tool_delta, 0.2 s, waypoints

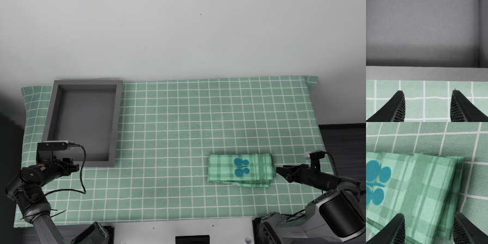R 371 967 207, -57 71 41, 82 51 26, 39. L -389 852 204, 0 89 45, 100 -1 2, 35. Camera 1046, 0 93 38, 100 0 0

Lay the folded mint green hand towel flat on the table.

R505495492494500500501 L500500500500500500501
